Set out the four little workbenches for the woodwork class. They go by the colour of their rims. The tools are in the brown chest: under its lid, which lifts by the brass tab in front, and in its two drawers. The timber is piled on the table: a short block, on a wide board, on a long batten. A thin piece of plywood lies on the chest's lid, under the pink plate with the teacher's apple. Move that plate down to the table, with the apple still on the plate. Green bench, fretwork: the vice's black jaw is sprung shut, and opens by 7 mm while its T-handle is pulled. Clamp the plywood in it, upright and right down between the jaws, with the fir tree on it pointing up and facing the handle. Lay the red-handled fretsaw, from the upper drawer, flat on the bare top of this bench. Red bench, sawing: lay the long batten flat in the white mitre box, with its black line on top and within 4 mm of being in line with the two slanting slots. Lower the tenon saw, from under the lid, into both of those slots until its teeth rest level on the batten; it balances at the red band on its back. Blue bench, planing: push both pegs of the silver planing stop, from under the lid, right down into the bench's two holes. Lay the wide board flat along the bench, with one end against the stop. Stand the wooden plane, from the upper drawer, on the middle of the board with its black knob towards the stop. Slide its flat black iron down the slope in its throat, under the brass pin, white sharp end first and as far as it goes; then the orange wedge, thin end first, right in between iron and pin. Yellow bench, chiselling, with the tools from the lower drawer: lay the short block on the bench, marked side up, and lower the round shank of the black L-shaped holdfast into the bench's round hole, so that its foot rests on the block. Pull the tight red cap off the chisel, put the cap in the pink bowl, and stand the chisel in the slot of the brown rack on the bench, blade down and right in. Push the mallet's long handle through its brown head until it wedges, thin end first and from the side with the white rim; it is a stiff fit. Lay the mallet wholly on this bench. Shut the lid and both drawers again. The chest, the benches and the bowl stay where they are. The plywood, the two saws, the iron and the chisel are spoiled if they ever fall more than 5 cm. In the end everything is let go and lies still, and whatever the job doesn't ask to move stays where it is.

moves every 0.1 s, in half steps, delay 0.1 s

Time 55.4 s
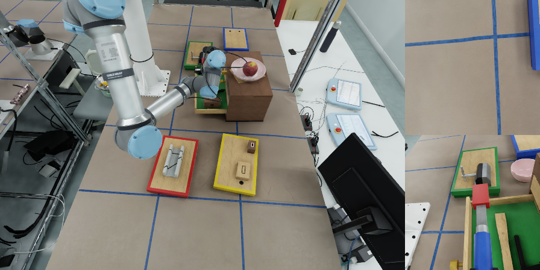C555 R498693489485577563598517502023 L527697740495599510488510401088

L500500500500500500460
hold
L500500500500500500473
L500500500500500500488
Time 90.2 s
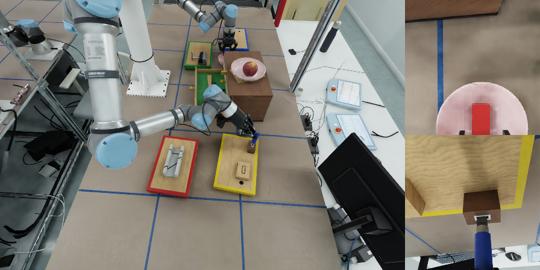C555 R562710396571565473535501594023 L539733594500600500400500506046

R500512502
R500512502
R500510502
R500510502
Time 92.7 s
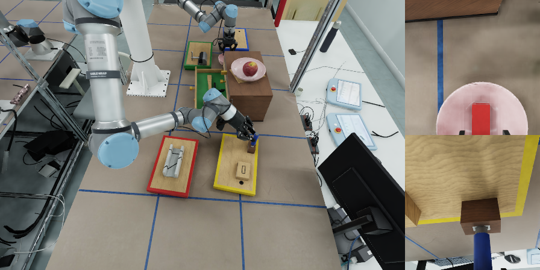C555 R562715397572565474534500594040 L539733594500600500400500506046

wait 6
R492492504
R484486507
R476478509
R470472510
R472474509
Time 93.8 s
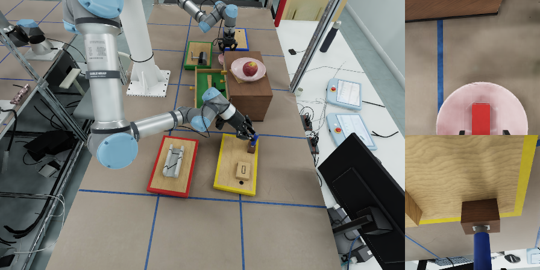C555 R561713397572565474534500594040 L539733594500600500400500506046

R472474509
R472474509
R478480507
R484486505
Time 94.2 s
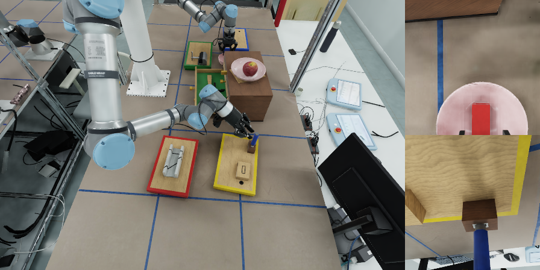C555 R558710399572565474534500594040 L539733594500600500400500506046

R490490503500500502522
R494494500500500502522
R496498500500500500522
R500500500500500500522
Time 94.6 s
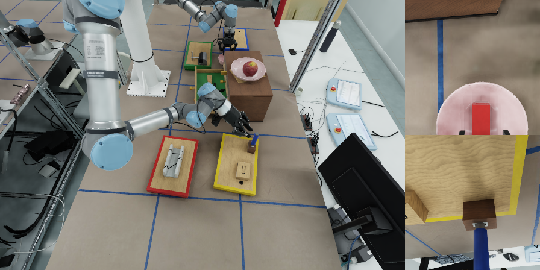C555 R556709399571565474534500594047 L539733594500600500400500506046

R502500498500500500509
hold
hold
hold
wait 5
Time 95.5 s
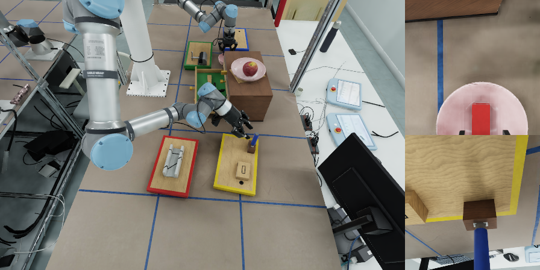C555 R556709399571565474534500594062 L539733594500600500400500506046

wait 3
R496500504
R491500517504504498500
R480500533510508497500
R467502556518514495500
R454502577526520493500
R441500593534526490500
R430498608539532488500
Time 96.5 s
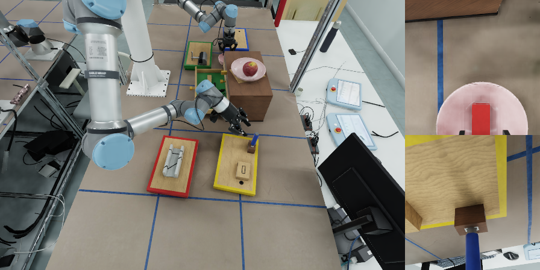C555 R553709405571565474539493592062 L539733594500600500400500506046

R418494618543536488500
R407490627547538487500
R399486630551540487500
R393482628553540487500
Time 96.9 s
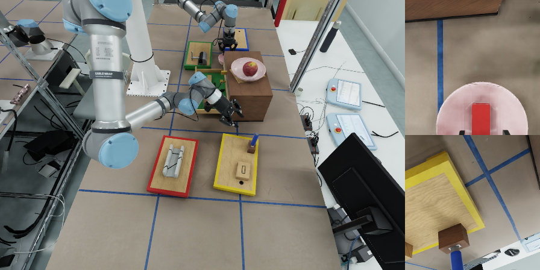C555 R544708418571566476551476583062 L539733594500600500400500506046

R390476622553540487500
R390474616553540487500
R393470606551538487500
R399470595548536489500
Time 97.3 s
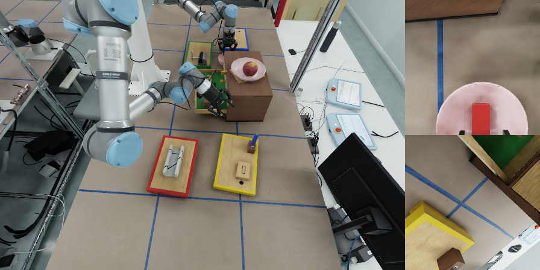C555 R531706433571567478562456565062 L539733594500600500400500506046

R408470581544534490500
R419472568538528492500
R435476554532524494500
R452482539522516495500
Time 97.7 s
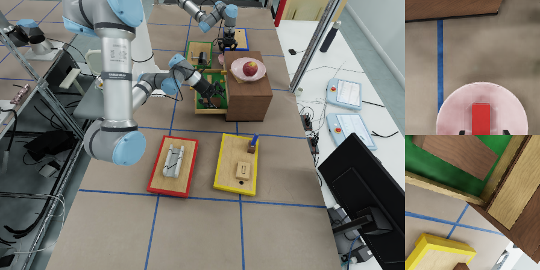C555 R520702444571568481567443547062 L539733594500600500400500506046

R469488524514510497500
R481494515508506498500
R490496507
R494498504
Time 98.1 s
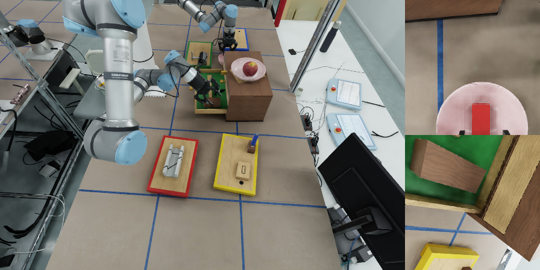C555 R516700447571568482569438539062 L539733594500600500400500506046

R496500502
hold
R496502504504504500500
R496506506510508499500
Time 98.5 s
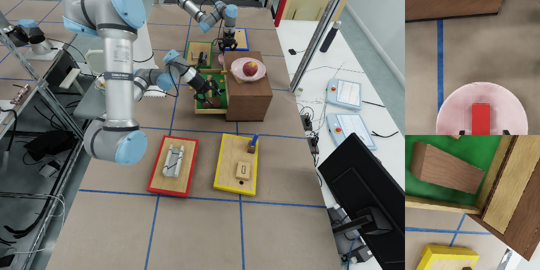C555 R515700447571568482569438538062 L539733594500600500400500506046

R495508510516512497500
R493512514524518497500
R489516519532524494500
R487520521538530494500
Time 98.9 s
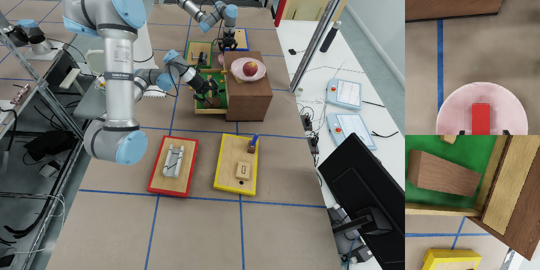C555 R514701448571568483570435531062 L539733594500600500400500506046

R485524525544534494500
R483526527550538493500
R482528531554542493500
R480530533558546493500
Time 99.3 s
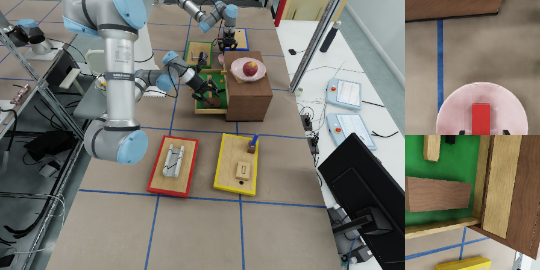C555 R513703451571569485571430509062 L539733594500600500400500506046

R476532535562550493500
R474534537564554493500
R472534538568556494500
R472536538568558494500
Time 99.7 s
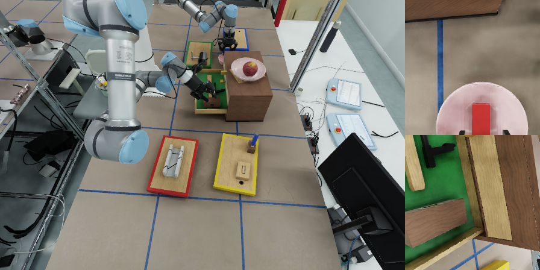C555 R510707455570570488567430477062 L539733594500600500400500506046

R470536538570558494500
R470536540570558496500
R468534540570558496500
R468534538570558498500
